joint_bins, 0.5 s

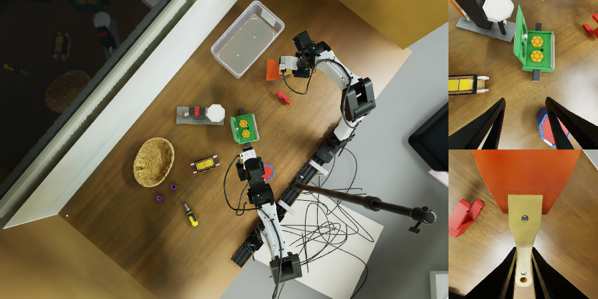R joints -23 108 78 -56 -5 -59, 342 -374 85, 10 5 -99, 59 -81 2, 21. L joints -35 70 45 -30 -1 0, 262 74 147, 47 -32 -82, -56 -83 0, 57. Camera 314 157 1424, 4 -5 -100, -77 -64 0

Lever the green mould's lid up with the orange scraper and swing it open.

130 139 116 152 127 128 0 128 128 128 128 128 128 158
